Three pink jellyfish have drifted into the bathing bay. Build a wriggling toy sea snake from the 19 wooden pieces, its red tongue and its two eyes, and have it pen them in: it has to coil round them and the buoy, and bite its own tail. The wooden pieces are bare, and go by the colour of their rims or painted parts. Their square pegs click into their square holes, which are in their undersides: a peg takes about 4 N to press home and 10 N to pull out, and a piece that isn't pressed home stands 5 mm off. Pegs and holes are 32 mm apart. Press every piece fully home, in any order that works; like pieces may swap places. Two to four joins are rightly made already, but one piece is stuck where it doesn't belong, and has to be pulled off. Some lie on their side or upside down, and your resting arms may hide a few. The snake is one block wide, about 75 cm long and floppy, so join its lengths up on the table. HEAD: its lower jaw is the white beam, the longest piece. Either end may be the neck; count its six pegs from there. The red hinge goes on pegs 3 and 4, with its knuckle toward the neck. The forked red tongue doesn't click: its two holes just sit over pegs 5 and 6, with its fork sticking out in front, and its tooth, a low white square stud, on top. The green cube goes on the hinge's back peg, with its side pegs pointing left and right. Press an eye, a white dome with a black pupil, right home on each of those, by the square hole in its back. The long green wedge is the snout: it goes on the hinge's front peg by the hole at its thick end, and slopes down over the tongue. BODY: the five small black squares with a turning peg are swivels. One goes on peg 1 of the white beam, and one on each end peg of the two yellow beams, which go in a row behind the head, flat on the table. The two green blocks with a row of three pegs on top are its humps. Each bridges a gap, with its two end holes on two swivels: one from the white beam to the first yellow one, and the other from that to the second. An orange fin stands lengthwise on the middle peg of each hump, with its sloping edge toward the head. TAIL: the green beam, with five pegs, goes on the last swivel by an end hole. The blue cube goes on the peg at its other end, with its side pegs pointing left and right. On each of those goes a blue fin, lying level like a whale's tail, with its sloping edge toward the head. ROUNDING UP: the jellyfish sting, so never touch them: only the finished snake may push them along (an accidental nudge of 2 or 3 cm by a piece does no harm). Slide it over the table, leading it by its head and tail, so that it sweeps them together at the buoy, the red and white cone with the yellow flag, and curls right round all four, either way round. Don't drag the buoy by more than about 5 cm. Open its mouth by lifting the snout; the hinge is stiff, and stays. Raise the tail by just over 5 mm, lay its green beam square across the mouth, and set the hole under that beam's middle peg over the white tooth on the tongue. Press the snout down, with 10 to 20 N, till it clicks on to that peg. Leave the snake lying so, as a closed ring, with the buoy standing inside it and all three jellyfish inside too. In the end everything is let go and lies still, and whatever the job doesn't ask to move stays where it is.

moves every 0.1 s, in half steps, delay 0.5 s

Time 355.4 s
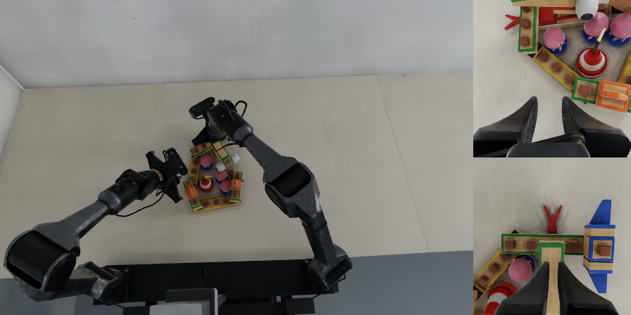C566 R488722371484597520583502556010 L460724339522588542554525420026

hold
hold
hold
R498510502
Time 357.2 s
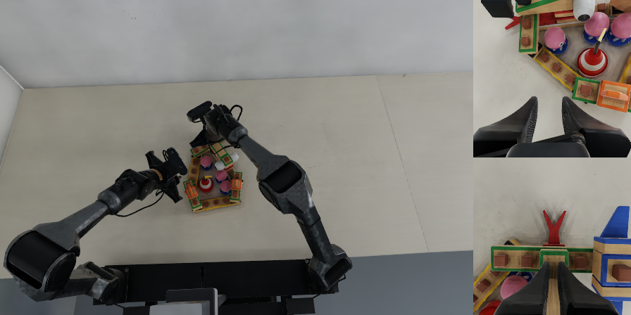C566 R485731374485597521583501556010 L459724340522588542554525420026

R522566471483500487500
R524572470481500485500
R526582466479500485500
R529588462477500482500
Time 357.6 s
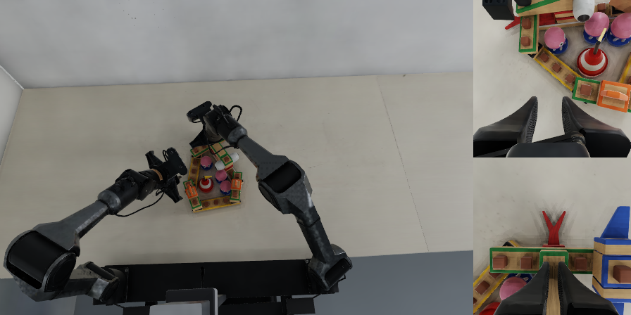C566 R485732374485597521583501556010 L459724340522588542554525420026

R531592462477500482500
R533596460475500482500
R533600458475500480500
R535604456473500480500
R535608454473500480500
R535610454473500478500
R535608454473500480500
R535608454473500480500
R535608454473500480500
R535608454473500480500
R535608454471500480500
R535608454471500478500
R535608454473502480500
R537610454473502480500
R535608454473500480500
R531592460477500482500 L487494491500496500519
R524574468481500487500 L473486484500492500519
R520558473485500489500 L454478467498488500509
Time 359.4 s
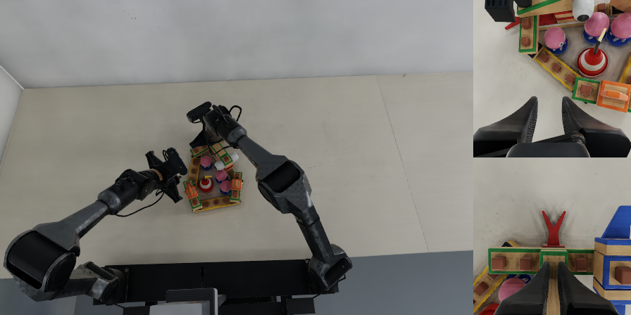C566 R485733374485597521583500556010 L459724340522588542554525420026

R515544481489500491500 L441478454496486502500
R511528487492500495500 L432478437494484502500
R507516490494500498500 L427480427494482502500
R502500496498500500500 L431486427494484502500
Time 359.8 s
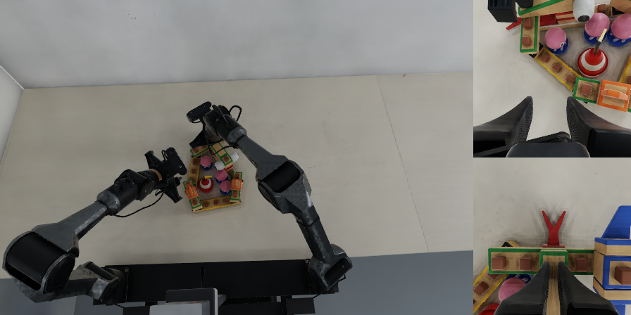C566 R485733374485597521583500556010 L459723339522588543555525421040

R498486504502500502500 L439494430494484502500
R498466502 L452500441494486502500
R500448502 L459502447494488502500
R523424510502504502500 L465504456494490502500
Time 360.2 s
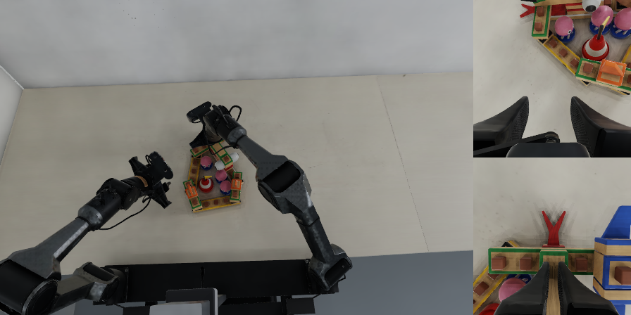C566 R485733374485597521583500556010 L450717333520587545562525426045

R547408517504510504500 L469506460496492502500
R590416528509518509535 L480508473496496504500
R626434536513524511535 L489508483496498504500
R648456530515528513521 L495508490
